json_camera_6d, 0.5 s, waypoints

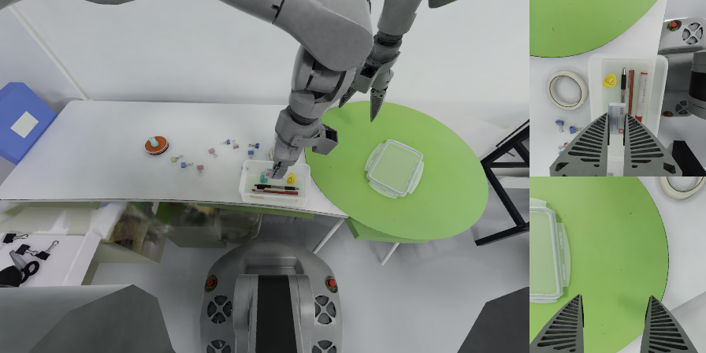R 318 -226 738, 6 47 88, -80 -50 32, 107. L 34 -14 625, -17 44 88, -9 88 -46, 25. Base. Head 0 57. Camera 607, 0 -54 -84
{"right": {"position": [0.318, -0.226, 0.738], "rotation": [-0.595, 0.728, -0.342, -0.802, -0.503, 0.324], "gripper": 0.107}, "left": {"position": [0.034, -0.014, 0.625], "rotation": [0.981, 0.159, 0.112, -0.090, 0.882, -0.463], "gripper": 0.025}, "base": [0.000, 0.000, 0.000], "head": [0.000, 1.003]}

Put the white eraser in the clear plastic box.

{"right": {"position": [0.318, -0.225, 0.738], "rotation": [-0.597, 0.725, -0.344, -0.800, -0.507, 0.321], "gripper": 0.108}, "left": {"position": [0.036, 0.015, 0.664], "rotation": [0.981, 0.159, 0.112, -0.090, 0.882, -0.463], "gripper": 0.018}, "base": [0.000, 0.000, 0.001], "head": [0.000, 1.003]}
